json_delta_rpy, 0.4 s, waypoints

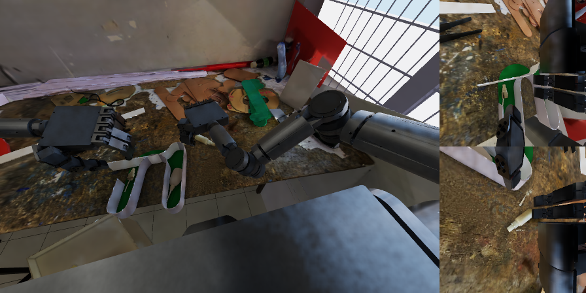R 458 -21 95, -6 11 -99, -82 55 11, 57, tips -108 -42 149, -132 -101 152, -108 -119 150, -51 -80 42, -35 -101 41. L 391 260 150, 12 -3 -99, 49 -87 8, 59, tips -110 50 146, -129 112 148, -106 130 147, -47 84 40, -29 104 41. Base. Head -14 52. Camera 34 -16 568, 59 -15 -79, -25 -97 0

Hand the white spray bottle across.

{"right": {"position": {"x": 32.2, "y": -48.1, "z": -5.1}, "rotation": {"roll": -13.2, "pitch": -6.9, "yaw": -8.7}, "grip": 0.34, "thumb": {"thumb_x": -0.3, "thumb_y": -0.2, "thumb_z": -0.2}, "index": {"index_x": 0.3, "index_y": 0.3, "index_z": -0.1}, "ring": {"ring_x": -0.2, "ring_y": -0.2, "ring_z": -0.6}, "little": {"little_x": -0.1, "little_y": -0.1, "little_z": -0.3}}, "left": {"position": {"x": 0.1, "y": -0.2, "z": 0.1}, "thumb": {"thumb_x": -0.1, "thumb_y": 0.8, "thumb_z": -0.5}, "ring": {"ring_x": -0.1, "ring_y": 0.1, "ring_z": -0.2}, "little": {"little_x": 0.0, "little_y": 0.0, "little_z": -0.2}}, "base": {"forward": -0.1, "left": 0.1, "turn_left": 0.0}, "head": {"pan": 0.1, "tilt": -0.1}}
